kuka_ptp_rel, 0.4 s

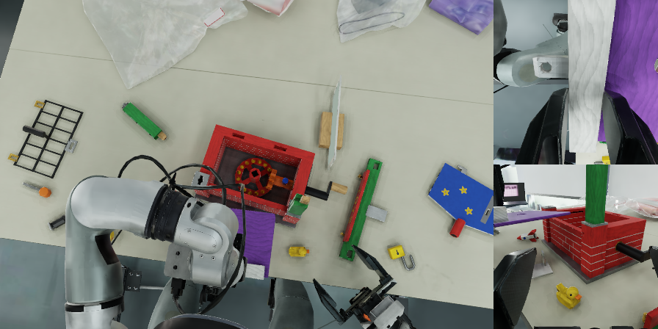R joints 23 -26 -13 -5 42 -26 71, 175 -164 97, 64 76 13, 76 -65 2, 82. L joints -107 35 -76 -22 29 -78 -51, 143 8 111, 0 -12 -99, 100 4 -1, 22. Camera 141 -16 837, 24 4 -97, 17 -98 0

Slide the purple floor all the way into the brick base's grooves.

R: GRIP(82.6)
L: PTP_REL {A1 -0.59, A2 -7.43, A3 -1.88, A4 4.75, A5 3.58, A6 -4.11, A7 1.88}
L: GRIP(0.0)
